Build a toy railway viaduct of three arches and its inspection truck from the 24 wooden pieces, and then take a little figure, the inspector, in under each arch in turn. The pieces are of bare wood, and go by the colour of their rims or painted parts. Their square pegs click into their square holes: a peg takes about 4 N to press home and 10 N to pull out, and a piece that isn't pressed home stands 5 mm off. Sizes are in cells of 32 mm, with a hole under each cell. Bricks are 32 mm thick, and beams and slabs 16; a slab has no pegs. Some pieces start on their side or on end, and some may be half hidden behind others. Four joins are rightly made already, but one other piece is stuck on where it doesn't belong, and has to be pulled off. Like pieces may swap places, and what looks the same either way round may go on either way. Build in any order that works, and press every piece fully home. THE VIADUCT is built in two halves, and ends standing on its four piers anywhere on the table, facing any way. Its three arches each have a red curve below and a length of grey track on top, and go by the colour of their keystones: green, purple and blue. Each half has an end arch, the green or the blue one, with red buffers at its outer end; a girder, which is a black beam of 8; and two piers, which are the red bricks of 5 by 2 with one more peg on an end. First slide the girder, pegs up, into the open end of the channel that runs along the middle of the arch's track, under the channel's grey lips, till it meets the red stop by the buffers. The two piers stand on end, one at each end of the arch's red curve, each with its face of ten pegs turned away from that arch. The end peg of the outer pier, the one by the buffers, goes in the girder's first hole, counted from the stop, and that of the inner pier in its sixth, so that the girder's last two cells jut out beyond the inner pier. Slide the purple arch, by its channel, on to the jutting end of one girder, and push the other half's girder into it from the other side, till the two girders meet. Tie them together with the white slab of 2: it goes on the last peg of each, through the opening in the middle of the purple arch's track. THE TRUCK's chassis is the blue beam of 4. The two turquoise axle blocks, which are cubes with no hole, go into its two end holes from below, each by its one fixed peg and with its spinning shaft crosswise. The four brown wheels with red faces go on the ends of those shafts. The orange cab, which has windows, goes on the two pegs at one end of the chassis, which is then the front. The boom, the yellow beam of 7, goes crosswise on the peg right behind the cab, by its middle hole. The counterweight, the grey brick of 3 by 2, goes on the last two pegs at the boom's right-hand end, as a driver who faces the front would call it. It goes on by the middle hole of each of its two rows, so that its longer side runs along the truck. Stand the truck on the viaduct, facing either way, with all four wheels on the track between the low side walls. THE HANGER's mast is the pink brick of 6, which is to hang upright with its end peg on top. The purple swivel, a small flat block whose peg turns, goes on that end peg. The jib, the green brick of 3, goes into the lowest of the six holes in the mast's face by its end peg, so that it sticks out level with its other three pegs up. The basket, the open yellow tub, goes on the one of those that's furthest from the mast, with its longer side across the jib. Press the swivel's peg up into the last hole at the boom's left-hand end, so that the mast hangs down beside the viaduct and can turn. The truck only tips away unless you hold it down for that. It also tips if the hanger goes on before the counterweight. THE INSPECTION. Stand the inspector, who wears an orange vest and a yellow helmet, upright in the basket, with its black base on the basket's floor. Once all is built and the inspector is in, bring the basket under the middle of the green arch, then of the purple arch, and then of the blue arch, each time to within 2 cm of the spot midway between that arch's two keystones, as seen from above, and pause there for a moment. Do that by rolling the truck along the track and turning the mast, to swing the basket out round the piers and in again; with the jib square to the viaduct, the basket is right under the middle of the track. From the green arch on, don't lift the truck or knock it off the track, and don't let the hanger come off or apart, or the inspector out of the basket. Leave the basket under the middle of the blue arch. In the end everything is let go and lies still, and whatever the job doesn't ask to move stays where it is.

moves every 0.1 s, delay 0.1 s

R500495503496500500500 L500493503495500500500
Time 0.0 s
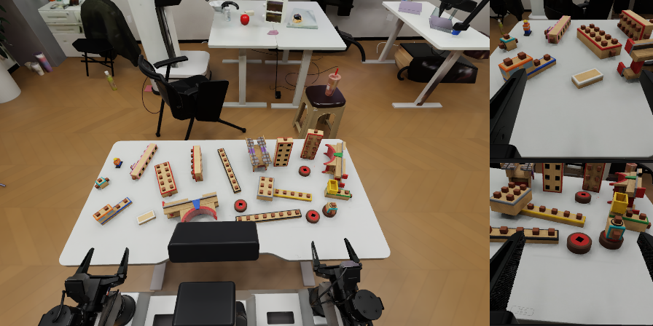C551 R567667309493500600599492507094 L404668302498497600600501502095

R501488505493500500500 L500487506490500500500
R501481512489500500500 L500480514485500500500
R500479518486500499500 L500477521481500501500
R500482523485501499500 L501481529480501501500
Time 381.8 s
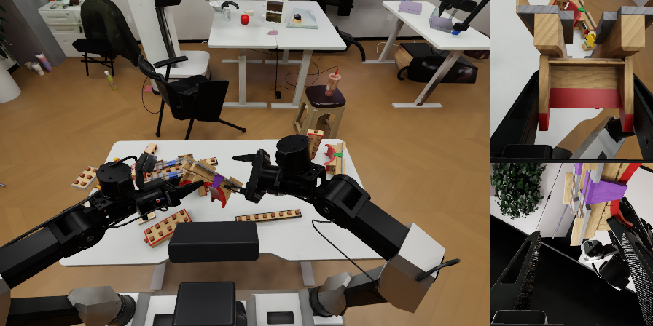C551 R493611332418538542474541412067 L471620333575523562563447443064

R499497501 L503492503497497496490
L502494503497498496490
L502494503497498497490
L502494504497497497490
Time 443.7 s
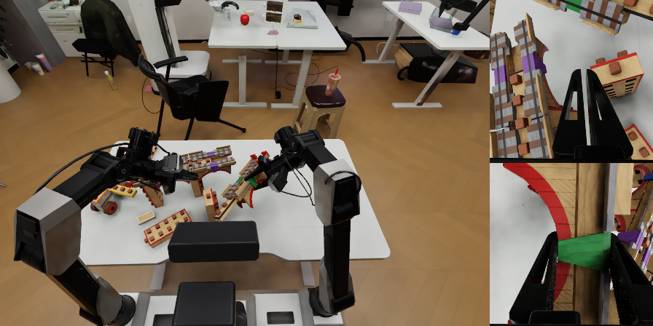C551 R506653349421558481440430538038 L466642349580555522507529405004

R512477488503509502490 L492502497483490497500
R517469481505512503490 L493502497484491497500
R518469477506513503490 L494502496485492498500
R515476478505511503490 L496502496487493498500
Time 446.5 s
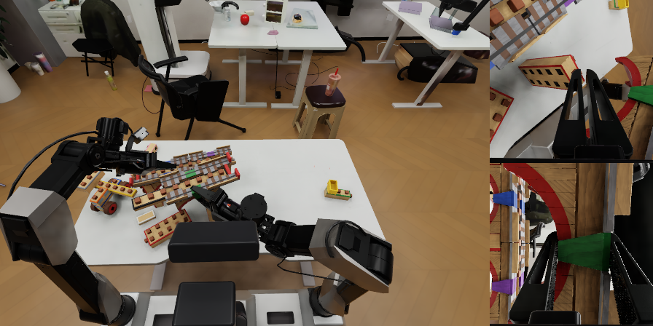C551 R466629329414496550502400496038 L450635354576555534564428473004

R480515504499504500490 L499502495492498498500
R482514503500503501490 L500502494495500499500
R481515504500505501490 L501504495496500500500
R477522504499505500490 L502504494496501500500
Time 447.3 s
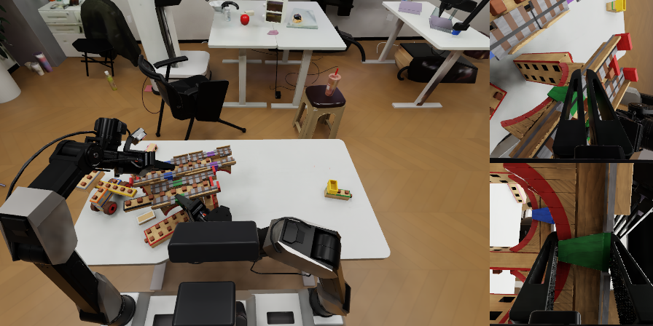C551 R452646332420502560498400500038 L449635353576555533563425480004

R493511500
R494506500
R496502500501502502490
R499501500
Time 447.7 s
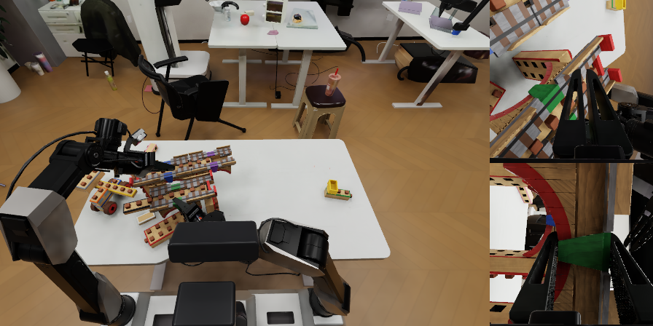C551 R450652332422503562496400501038 L449635352577556532563425481004

R501501499
R503502499
R503504500
R503504501
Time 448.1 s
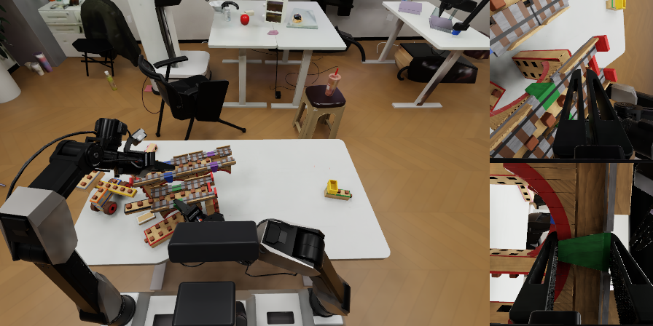C551 R450654332422502563497400500038 L449635352577556532563424481004

hold
R501497500
R501495500
R501495500
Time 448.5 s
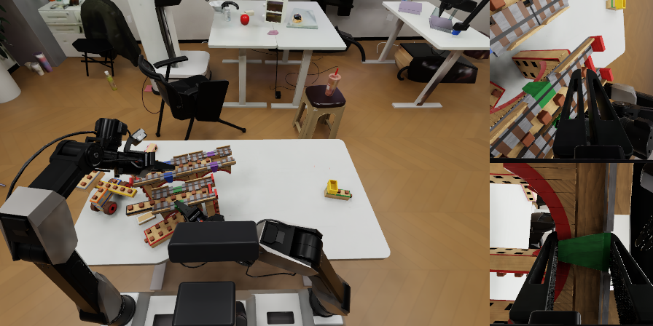C551 R450656332422503563497400501038 L449635352577556532563424481004

R501495500
R501495500
R501496500
R501497500
R501498500
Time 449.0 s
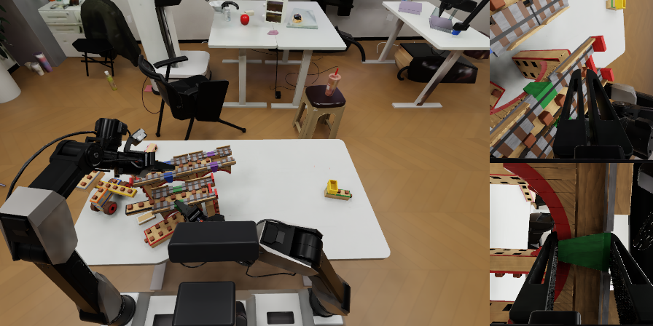C551 R450655332422502563498400500038 L449635352577556532563424481004

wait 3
R501500500
R502501500
R503502500
R503503501
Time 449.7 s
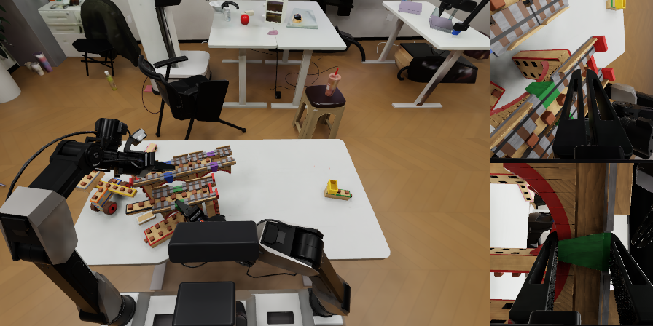C551 R451655332422501563498400500038 L449635352577556532563424481004

R504504501
R504504501
R503504501
R503503501500501500490
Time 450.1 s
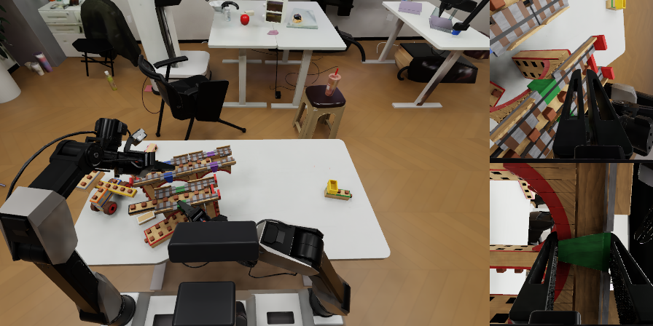C551 R452656332422501563498400500038 L449635352577556532563424481004

R502502501
R500502500
R499502500
R500502500
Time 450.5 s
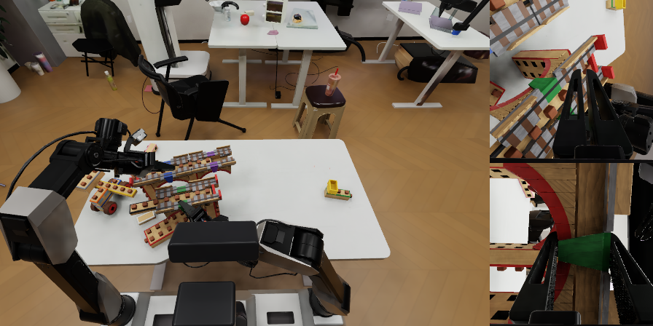C551 R453656333423501564499400500038 L449635352577556532563424481004

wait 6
R500501500
R500502500
R499503499
R498504499
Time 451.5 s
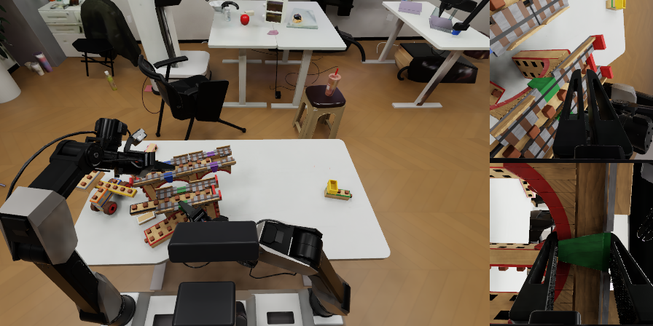C551 R453657333423501564499400500038 L449635352577556532563424481004

R499505499
R499505499
R500504499
R500503499
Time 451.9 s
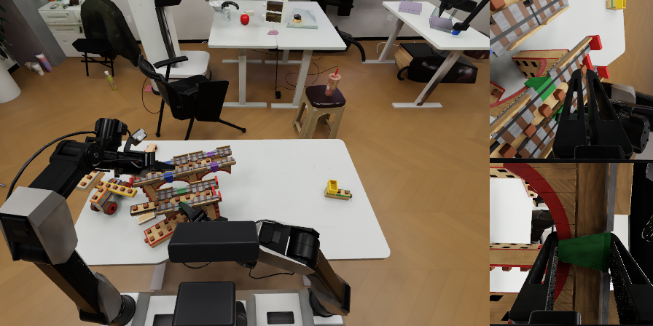C551 R453658333423501564499400500038 L449635352577556532563424481004

hold
hold
hold
R499502500
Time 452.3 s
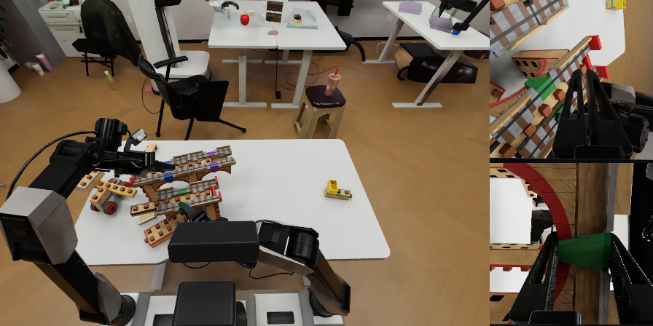C551 R453658333423501564499400500038 L449635352577556532563424481004

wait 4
L504502498503502504500
L508504496505504508500
L513504492506507512500
L516505491507508515500
L518505490508508515500
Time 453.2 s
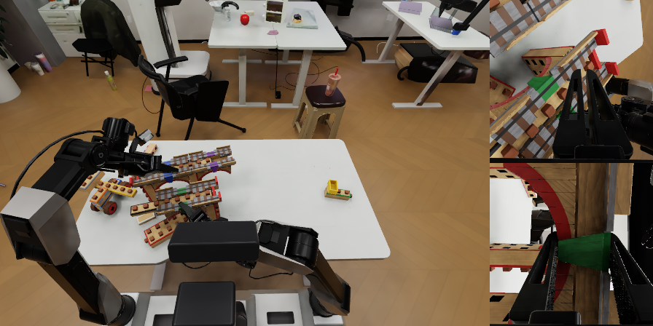C551 R452658333423501564499400500038 L452637351571564531571435472004

L518505490508509515500
L518505489508509515500
L518505490508509515500
L518505490508509516500
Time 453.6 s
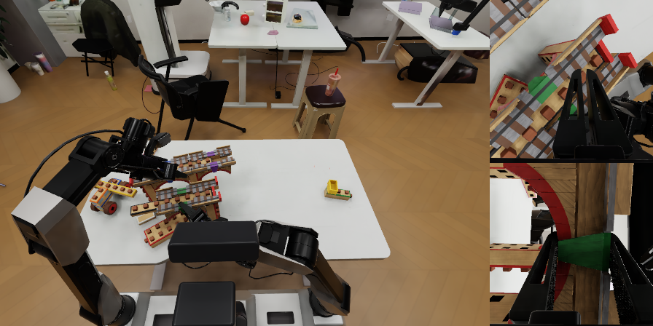C551 R452658333423501564499400500038 L459639347558575531579456458004

L519505491509509516500
L519505490508509515500
L519505489508509515500
L519506491508509515500
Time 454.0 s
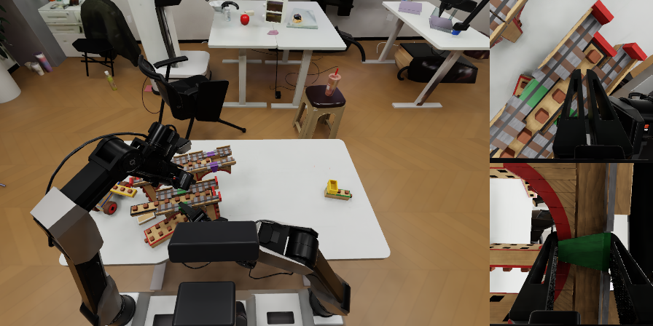C551 R452658333423501564499400500038 L465642344543583534581480445004

L519507491507509514500
L513505495505506509500
L508507500502503504500
L504509503
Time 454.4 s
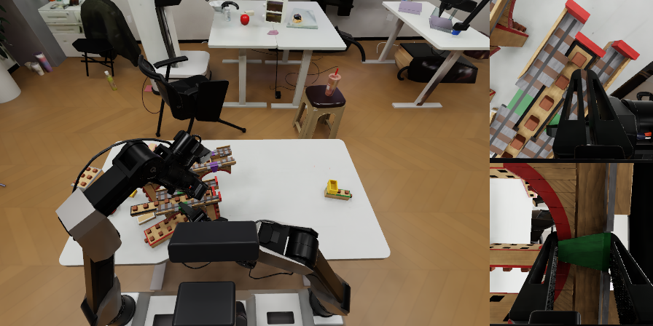C551 R452658333423501564499400500038 L472644341533587536577497437004

L503509504
L503508504501500501500
L502504502
L501503502
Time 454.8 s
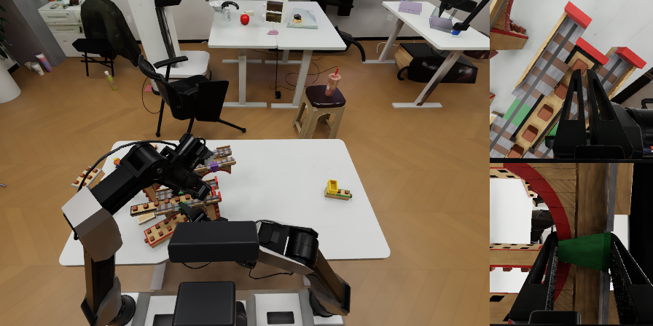C551 R452659333423501564499400500038 L473648342532588536577498436004

L501504503
L502505504
L501505503
L500503503
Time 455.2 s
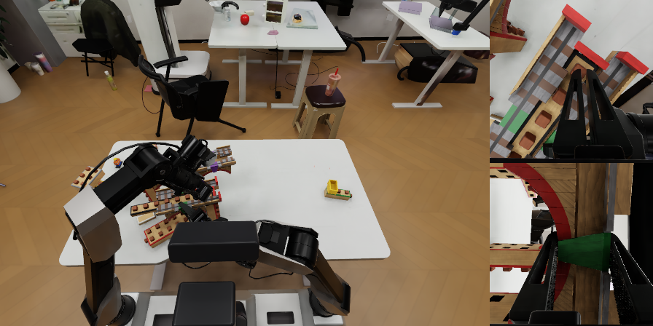C551 R452659333423501564499400500038 L474650343532588536577499436004

hold
hold
hold
L499502501
L499506501499499501500
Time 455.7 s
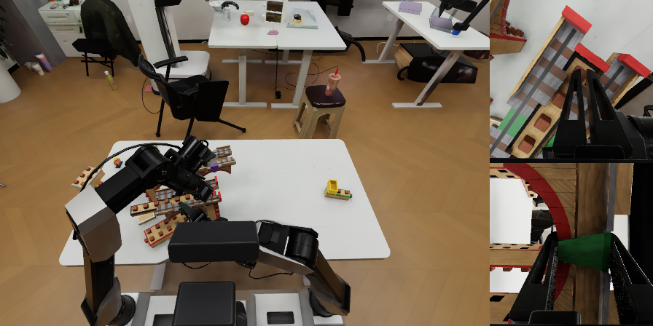C551 R452659333423501564499400500038 L474650343532588537577499436004

L499509500
L499510501
R501501500 L497512498497499502500
R500502500 L495513495496499504500
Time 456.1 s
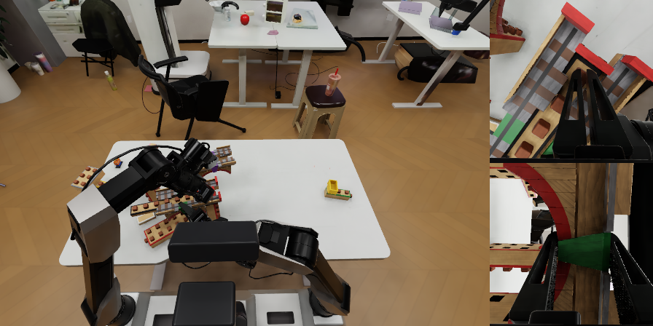C551 R452659333423501564499400500038 L474653343531588536577499436004

R500501500 L493515494495500505500
R500501500 L491519492494500506500
R501500500 L491520492493500506500
R501500500 L490524490491500508500
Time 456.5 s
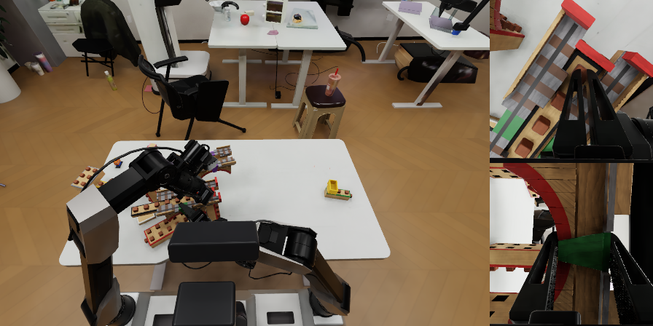C551 R452660333423501564498400500038 L473655343530589535577499437004

R500500500 L490523490491500508500
L490523491492499508500
L493515494494499505500
L496509497496500503500
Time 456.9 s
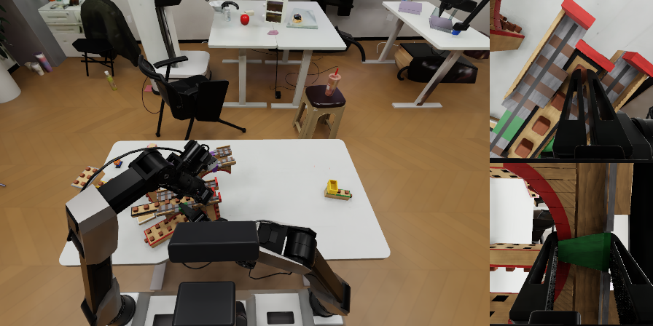C551 R452660333423501564498400500038 L473655343530588535577499437004

L498504499498500502500
L499501501499500501500
L500498502500500500500
L501496503501499499500
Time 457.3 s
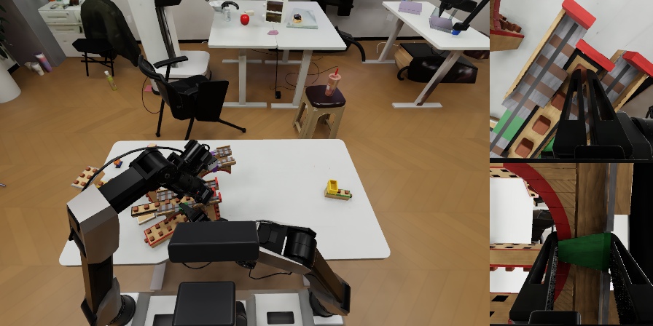C551 R453660333423501564499400500038 L473654343530589535577499436004

L501497502
L500495501
L500494500
L500493501
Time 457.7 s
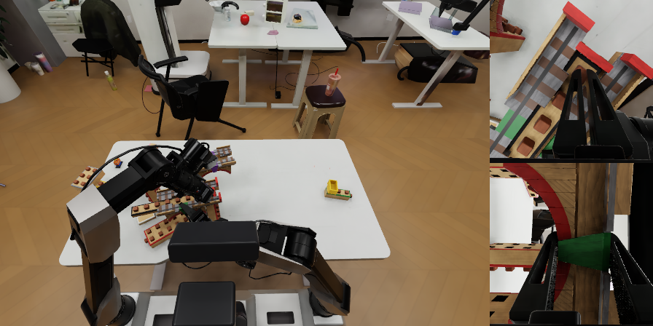C551 R453660333423501564499400500038 L474653343531588536577499437004

L500494501
L500497501
hold
hold
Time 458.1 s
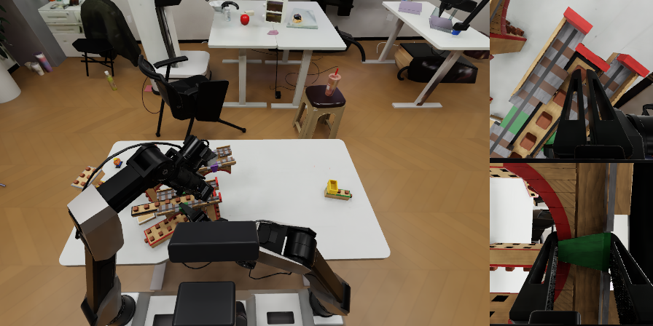C551 R453660333423501564499400500038 L474651343531588536577499437004

hold
R500498500 L499490499502500498500
R500496500 L499478498504500496500
R500494500 L494469494506500494540
R500492500 L488464490507500493540
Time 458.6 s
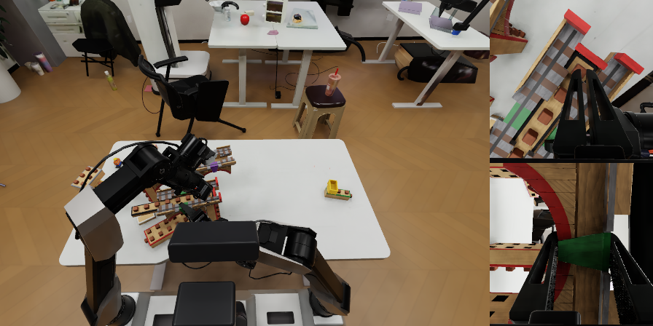C551 R453660333423501564498400500038 L473645343534586539577498437018

R500491500 L488471490506500495540
R501486501 L481485486503501498540
R502482501 L474495481501502499535
R503478501502500501490 L470497479500502500519
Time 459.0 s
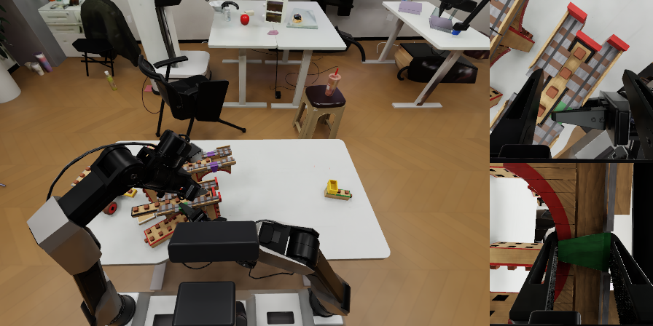C551 R453660333423504564496400502038 L468638338538582543577499436073

R512477502505502499490 L469499479501502500505
R521477504507503497490 L470505479500502500500
R525480505507504496490 L470509480500502500500
R525482507507506496490 L472514483500503500500
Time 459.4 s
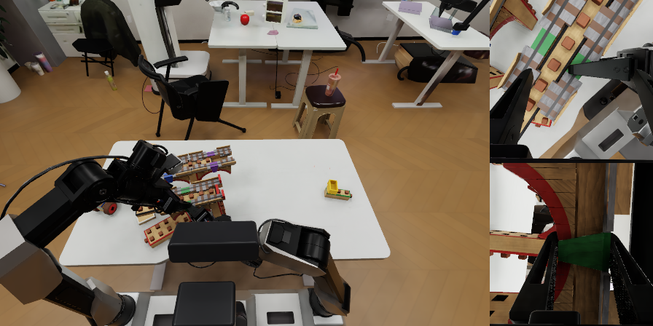C551 R457657333424507565490400499038 L456639329539582542574499433084

R524483508507506496490 L473520485499503501500
R523482508508506496490 L474524487499503502500
R525488510506507496490 L475525488499503502500
R525493510504507496490 L475527488499503501500
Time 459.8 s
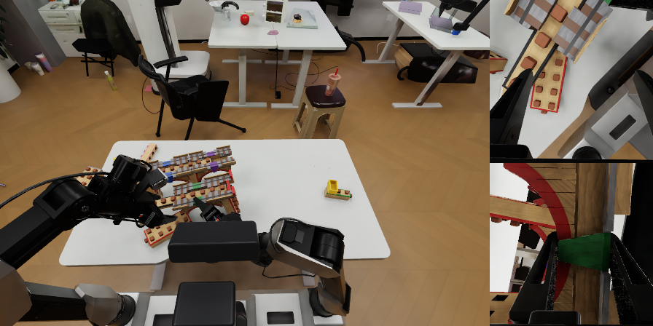C551 R467656337431508572481402493038 L445648323540583538570500428084

R525496511504508496490 L476526489499503501500
R523487509504507500490 L476528490499502502500
R521477507505506504490 L477530492499503502500
R520470506506506506490 L478529492499503501500
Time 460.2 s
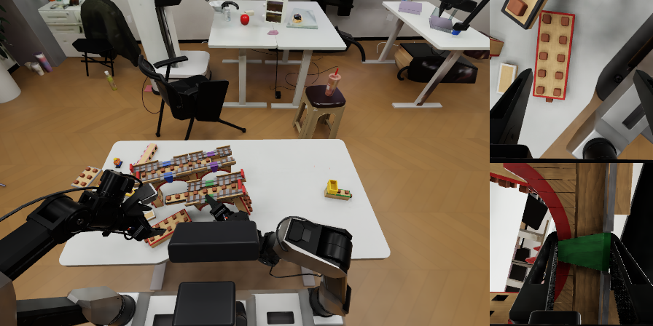C551 R475657340438510578476403493038 L438657319540585535566501424084

R517466503506505507490 L482531499498502501500
R513464501506503508490 L486533506498502501500
R511462499507502508490 L488534509498502501500
R511463499507502508490 L491533511498502502500
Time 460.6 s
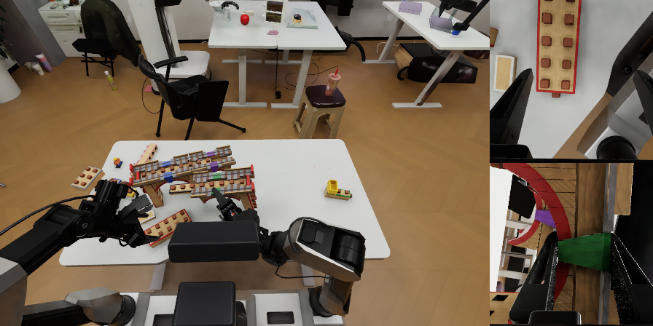C551 R480648341442502581482402490038 L431668319541585533561501421084

R510466499506502508490 L494529512498501501500
R509469499505502507490 L496524511498501500500
R508473499505501506490 L497520509498501501500
R506476499505501505490 L498514507
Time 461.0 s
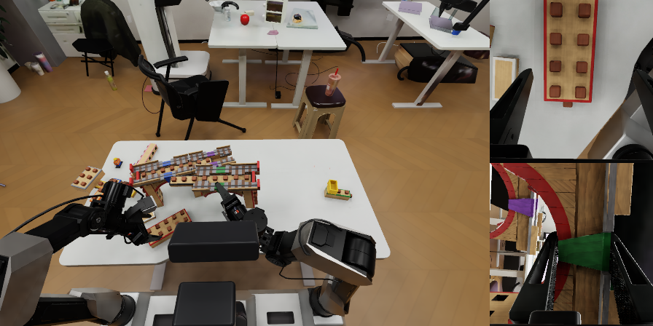C551 R483641341444495582489401487038 L429679324540587530559500420084

R506477499504501504490 L499512505
R506479499504501504490 L500510504500501500500
R506478499504501505490 L500509503
R505479499504501504490 L501508503
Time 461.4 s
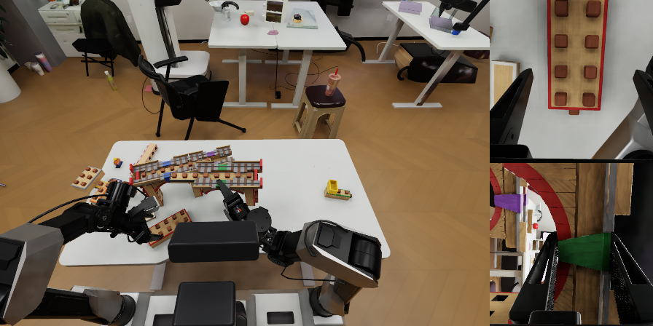C551 R484637341444492583493401485038 L428683326540587529559500419084

R505480499504500504490 L501508503
R505479499504500504490 L501508502
R506480499504501504490 L501508502499501500500
R505482499504501504490 L501505501
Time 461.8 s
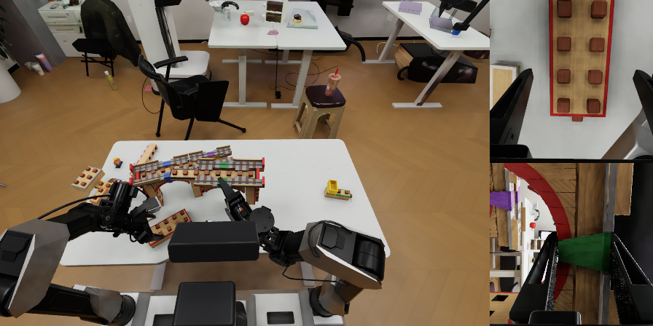C551 R485634341445489583495401484038 L429686327540587528558500419084

R503485499503501503490 L501502501
R503487499503500502490
R502488499503500502490
R502488499503500502490
